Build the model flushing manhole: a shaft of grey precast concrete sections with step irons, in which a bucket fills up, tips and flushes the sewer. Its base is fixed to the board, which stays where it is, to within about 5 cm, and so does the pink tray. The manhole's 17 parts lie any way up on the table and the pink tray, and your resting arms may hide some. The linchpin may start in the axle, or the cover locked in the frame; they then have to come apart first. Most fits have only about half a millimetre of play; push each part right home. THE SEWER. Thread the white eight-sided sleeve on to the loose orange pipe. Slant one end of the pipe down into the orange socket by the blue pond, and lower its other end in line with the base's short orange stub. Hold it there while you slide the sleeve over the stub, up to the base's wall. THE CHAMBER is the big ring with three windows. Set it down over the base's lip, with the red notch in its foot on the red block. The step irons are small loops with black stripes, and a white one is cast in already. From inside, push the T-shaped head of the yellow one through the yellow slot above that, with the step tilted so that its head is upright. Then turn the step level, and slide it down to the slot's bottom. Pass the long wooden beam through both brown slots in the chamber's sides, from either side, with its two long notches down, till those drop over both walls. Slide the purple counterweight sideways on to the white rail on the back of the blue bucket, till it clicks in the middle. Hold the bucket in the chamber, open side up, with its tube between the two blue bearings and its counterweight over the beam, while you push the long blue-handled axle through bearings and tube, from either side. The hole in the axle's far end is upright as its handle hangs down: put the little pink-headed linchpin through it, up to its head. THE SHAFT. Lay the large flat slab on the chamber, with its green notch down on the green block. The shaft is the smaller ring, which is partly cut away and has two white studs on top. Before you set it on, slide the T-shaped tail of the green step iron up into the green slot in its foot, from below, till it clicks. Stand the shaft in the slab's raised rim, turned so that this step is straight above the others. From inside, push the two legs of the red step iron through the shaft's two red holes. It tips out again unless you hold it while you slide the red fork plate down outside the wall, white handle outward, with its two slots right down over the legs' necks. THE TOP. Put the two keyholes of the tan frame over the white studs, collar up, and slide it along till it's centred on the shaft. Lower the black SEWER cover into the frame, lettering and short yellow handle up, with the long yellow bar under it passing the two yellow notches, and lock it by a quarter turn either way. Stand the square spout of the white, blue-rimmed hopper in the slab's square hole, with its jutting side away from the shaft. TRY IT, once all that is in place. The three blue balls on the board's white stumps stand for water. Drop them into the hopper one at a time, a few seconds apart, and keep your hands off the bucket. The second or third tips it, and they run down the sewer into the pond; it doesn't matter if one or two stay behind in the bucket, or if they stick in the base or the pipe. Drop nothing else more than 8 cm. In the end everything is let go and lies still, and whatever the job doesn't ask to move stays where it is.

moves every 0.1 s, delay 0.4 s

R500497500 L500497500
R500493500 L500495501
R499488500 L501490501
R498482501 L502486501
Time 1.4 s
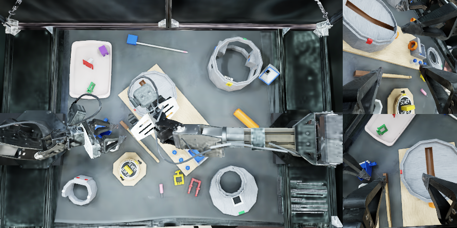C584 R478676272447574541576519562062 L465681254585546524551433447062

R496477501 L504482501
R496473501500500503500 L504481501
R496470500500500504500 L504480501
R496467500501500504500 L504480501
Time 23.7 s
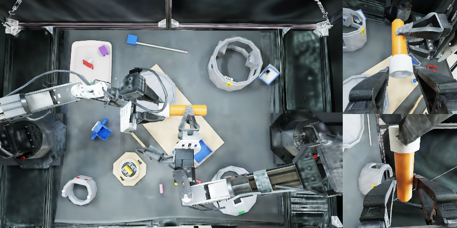C584 R515655270500529596500404529028 L499655267587547486501469405037

R498499500
R498500500
R498500499
R498499500
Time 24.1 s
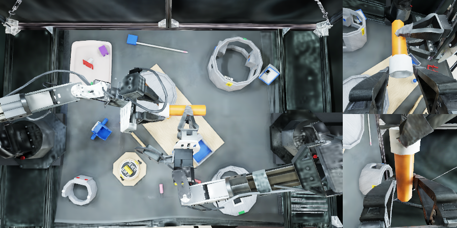C584 R515655270500529596500404529028 L499655267587547486501469405037

hold
hold
hold
hold
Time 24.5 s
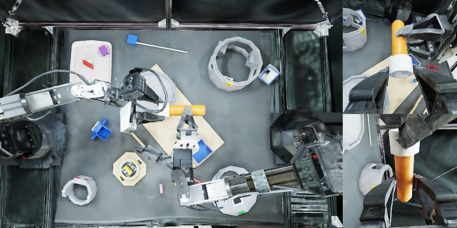C584 R514654270500529596500404529028 L499655267587547486501469405037

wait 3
R497500500
R494501500
R492500500
R492500500
R493500500
R493500500
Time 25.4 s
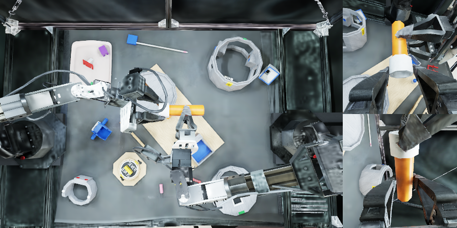C584 R513654270500529596500404529028 L499655267587547486501469405037

R492500500
R492499500
R492500499
R493500500
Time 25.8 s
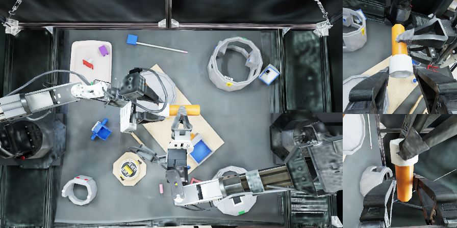C584 R510654270500529596500404529028 L499655267587547486501469405037

R495500500
hold
hold
hold
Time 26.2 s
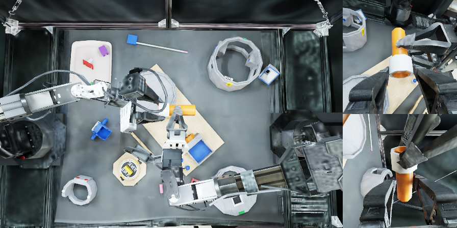C584 R507654270500529596500404529028 L499655267587547486501469405037

hold
hold
R501500500500501500516
R501500500500501500516
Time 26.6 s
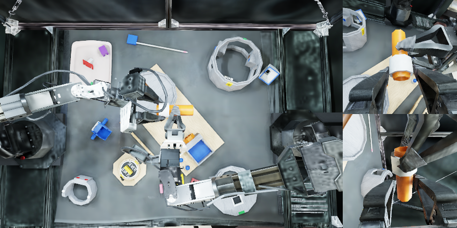C584 R506654270500529596500404529028 L499655267587547486501469405037

R501500500500500500514
hold
hold
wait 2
R500499494
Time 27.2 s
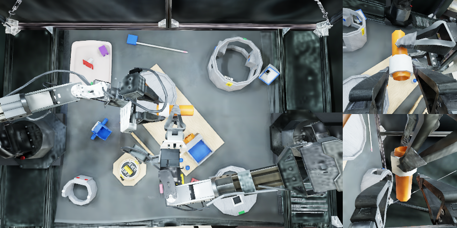C584 R507654270500529596500404529042 L499655267587547486501469405037

R500497489
R500495484
R499495481
R498496482
R498497485
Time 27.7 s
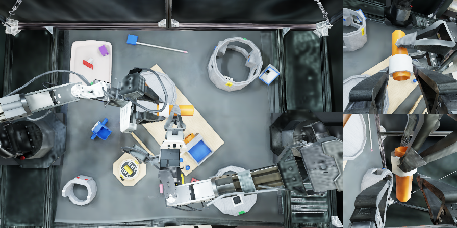C584 R507654269501529596500404529043 L499655267587547486501469405037

R499497489
R499497489
R499497488
R498498488
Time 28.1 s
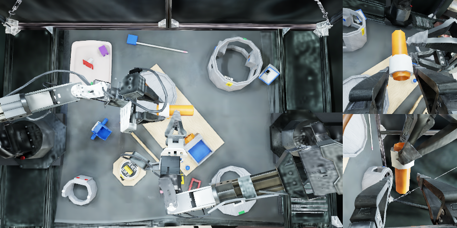C584 R507653264501529596500404529043 L499655267587547486501469405037

R498498489
R498499492
R499499494
R499499495
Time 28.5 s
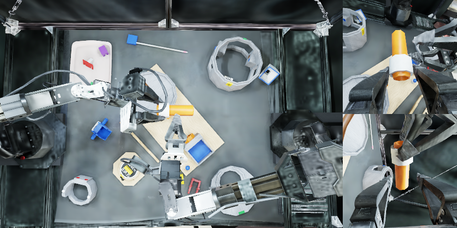C584 R507652262501529596500404529043 L499655267587547486501469405037

R499499496
R499499496
R498499496
R499499497
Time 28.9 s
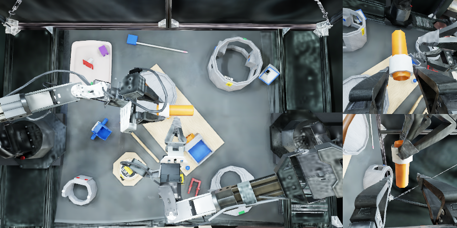C584 R507652261501529596500404529043 L499655267587547486501469405037

R499501498
hold
hold
hold
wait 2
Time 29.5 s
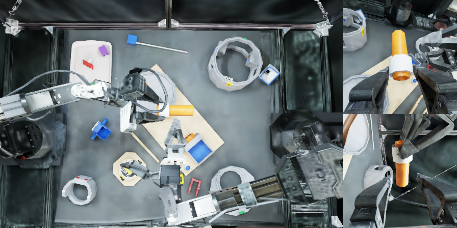C584 R507652260500529596500404529043 L499655267587547486501469405037

R500498496500496501508 L507500500
R500497493500493502508 L513500501
R501495492501492503500 L514499500
R502492493500488506500 L509498500
R502491494500484507500 L505498500
R501493499500487506500 L503499501
R501496504500492504500 L502499500
R501499509500496502500 L502499500
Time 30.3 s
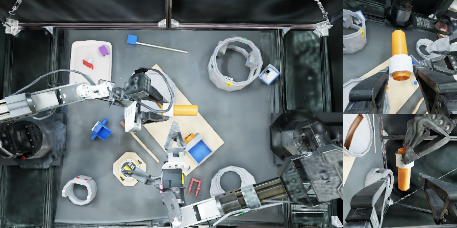C584 R506652257491528595499404528050 L502655267587547486501470405037

R501499511500497502500 L502499500
R501499512500498502500
R502498510
R503497507
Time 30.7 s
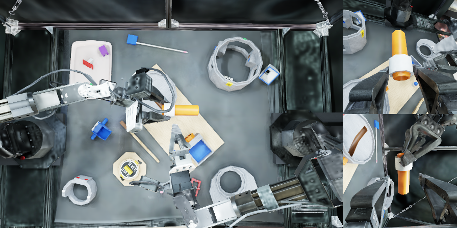C584 R505652256477528593499404529050 L502655267587547486501470405037

R503497506
R503497505
R504496505
R503497504
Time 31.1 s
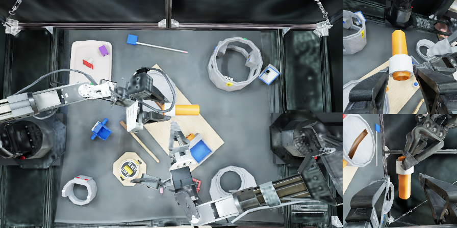C584 R504652258474528592499404529050 L503655267587547486501470405037

R502498503
R501499501
hold
hold
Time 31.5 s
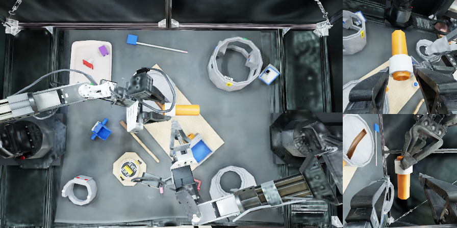C584 R505651259474528593500404529050 L503655267587547486501470405037

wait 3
R498503505
R496504510
R495505515
R496505515
R496505513
R497505510
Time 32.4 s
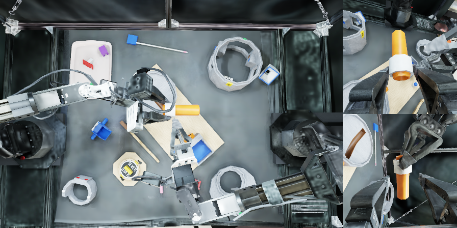C584 R505652260474528592500404529050 L503655267587547486501470405037

R498504507
R497504506
R497504506
R497505508
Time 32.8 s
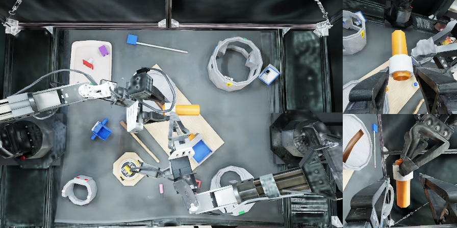C584 R504653265474528593501404529050 L503655267587547486501469405037

R497505509
R498505506
R499504503
R499504501
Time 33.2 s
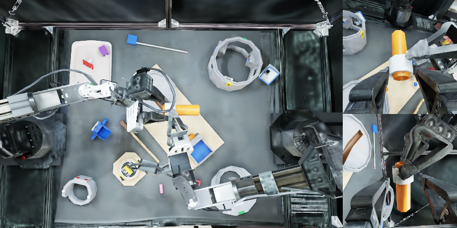C584 R503653267474528592501404529050 L503655267587547486501469405037

R499504500
R499503500
R499503501
R499503500
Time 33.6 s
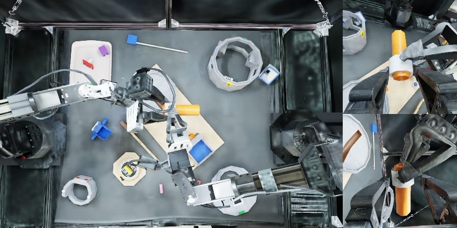C584 R503654269474528592501404529050 L503655267587547486501469405037

R499503500
R499503500
R499503500
R499502500
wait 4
R500500500500500500460
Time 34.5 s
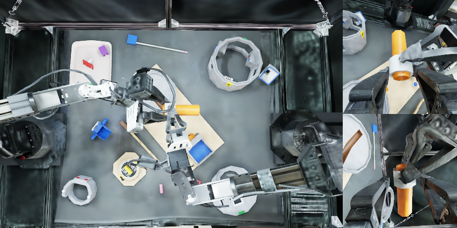C584 R503654269474528593500404529050 L503655267587547486501469405037

R500500500500500500460
R500500500500500500463
R500500500499500500463
R500500500499500500463
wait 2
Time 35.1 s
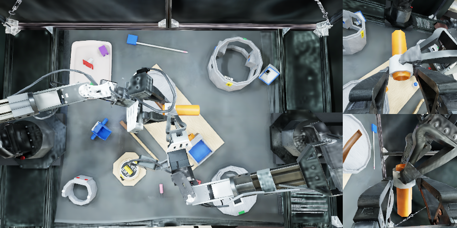C584 R503654269474528593500404529037 L503655267587547486501469405037

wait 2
L500499500500500500516
L500499501500500500516
L500499500500500500514
R500498500
R500498499
R500497499
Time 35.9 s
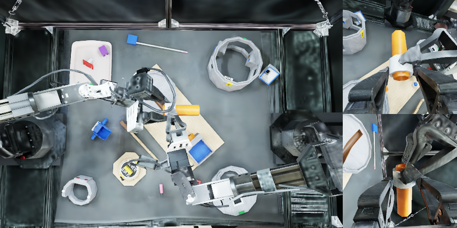C584 R503655269475529592500405530037 L503654267587547486501469405050

R500498499
R499498499 L495498501
L489497503
L485494503
L484496505
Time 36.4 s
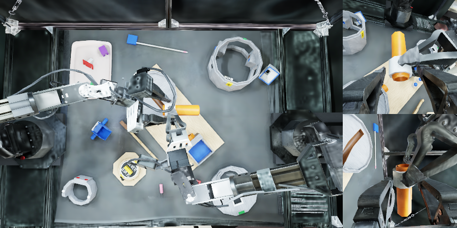C584 R503655269475529592500405530037 L503654267587547486501469405052

L485498504
L487500503
L490501502
L490501503
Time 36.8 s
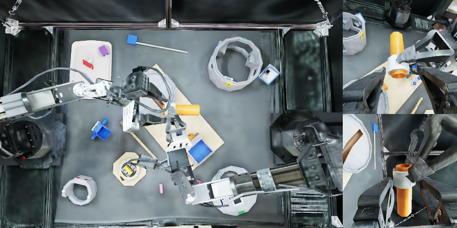C584 R503655269475529592500404529037 L500651268588546486500470405052

L490502503
L490501503
L491501502
L493504501
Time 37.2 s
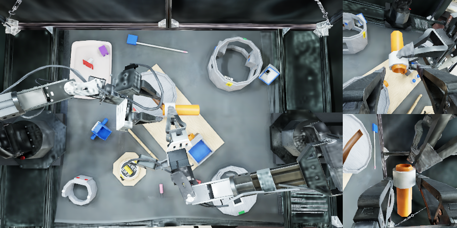C584 R502654269475529592500404530037 L497650268588546486500470405052

L496505501
L497505502
L497505502
L497505502
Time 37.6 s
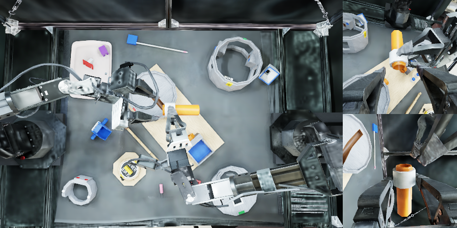C584 R502654269475529592500404530037 L495649268588546486500470405052

L498505501
L499502500
L499502501
hold
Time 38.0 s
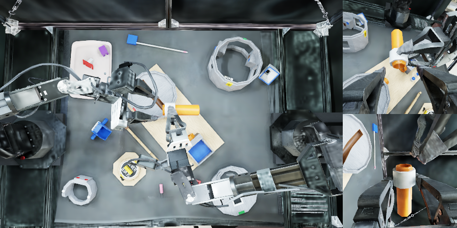C584 R502654269475529592500404530037 L494649269587547486501470405052

hold
hold
hold
hold
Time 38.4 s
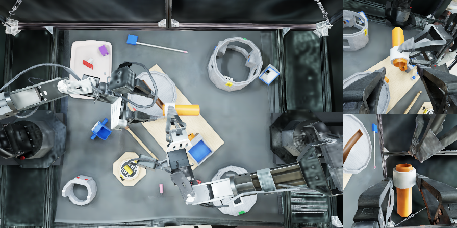C584 R502654269475529592500404530037 L494650269587547486501469405052

R507504490497500499490
R514508479493501498490
R511524481488511508490
R506538489486521518490
R500551500487530524490
R499558505488533525490
R500560507491535526490
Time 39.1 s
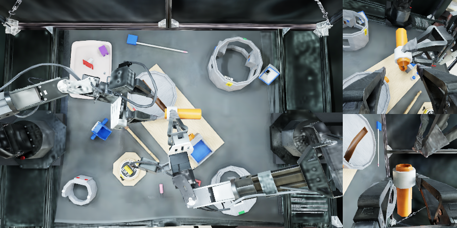C584 R505658264477534591505407536037 L494650269587547486501469405052

R501561506494537526490
R503552507498530521490
R504544508500523516490
R506528503500513508490
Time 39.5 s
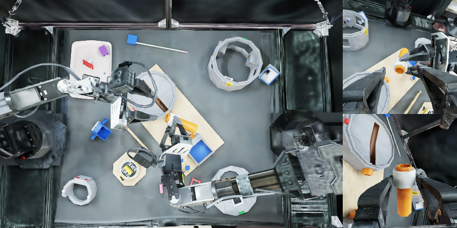C584 R505676264499544590550422538037 L494650269587547486501469405052

R507516498500506502490
R506507496 L509500496502505503500
R504504498 L518499492504511505500
R504503499 L530503488508520510500
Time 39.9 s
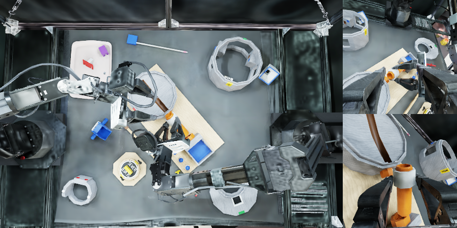C584 R505692265516547587576438520037 L494650269587547486501469405052

R504503499 L536507488512526514500
R503503499 L535517494514526520500
R503503499 L532523502517524523500
R503502499 L526529514519519525500
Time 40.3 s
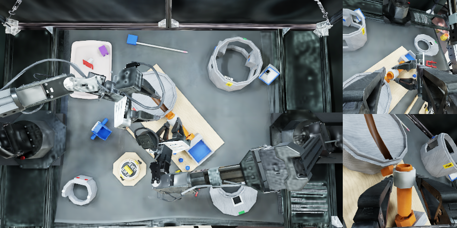C584 R506693265517547587576438518037 L499651268582553479493473404052

R503502499 L522532522521516526500
R502501500 L517531531523510527500
L514528536524506526500
L510519532521502520500
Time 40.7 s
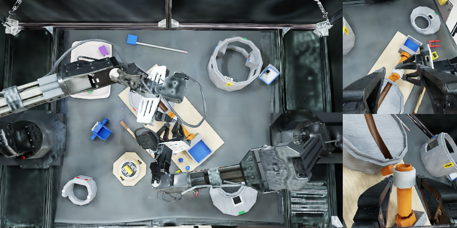C584 R506693265517547587576438518037 L510661269555578470470485406052

L507510526517500515500
L506499514511499507500
L504494504506499501500
L504491499503500498500
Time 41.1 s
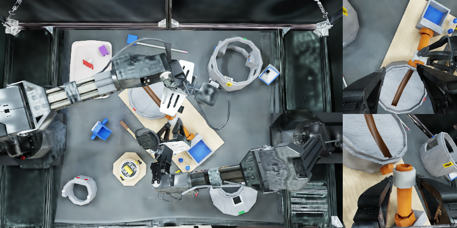C584 R507693265518547587576437518037 L514674281523597488464497407052

L504490498
L503491497
L504491497
L503491497
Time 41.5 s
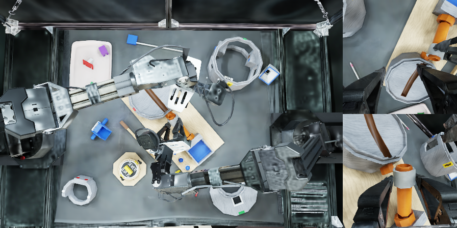C584 R507693265518547587576437518037 L514676285515599497465503407052

L503492498
L502493499
L501493501
L500494501
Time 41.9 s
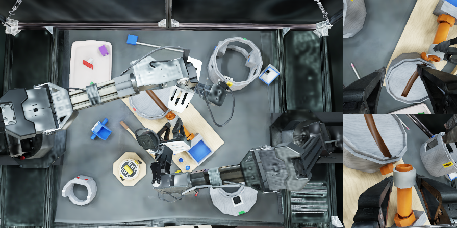C584 R507693265518547587576437518037 L515676284515599498464503407052

L499496500
L500498501
hold
hold
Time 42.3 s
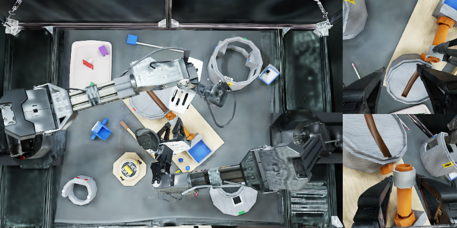C584 R507693265518547587576437518037 L515675284517599498464504407052

hold
hold
R501502500499500499490
R501505498497500497490
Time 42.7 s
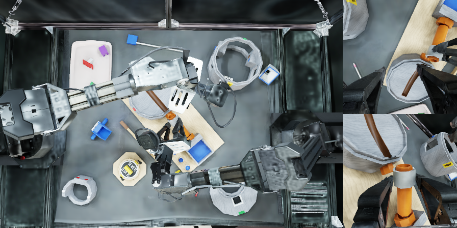C584 R507694265518547587576437518037 L515674284517599498464504407052

R502508498496500495490
R502508498496500495490
R501507498497500497490
R500504499
R499502500
R499502500
R499502500
